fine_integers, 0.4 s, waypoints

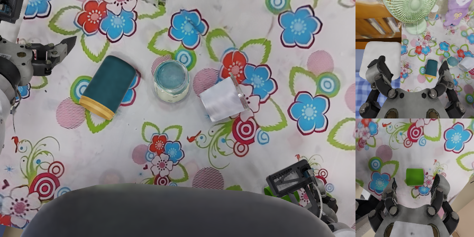R 258 -190 55, 49 34 -80, 52 -85 -4, 92. L 461 253 238, 82 -10 -56, -14 -99 -3, 121. Camera 175 -3 1025, 21 2 -98, 11 -99 0
25849,-18996,5536,-27002,-7447,-8813,9230,46109,25315,23789,27323,-2142,14470,12060

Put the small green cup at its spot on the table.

26641,-18360,2724,-26997,-7367,-8798,8954,46109,25315,23789,27323,-2142,14470,12060
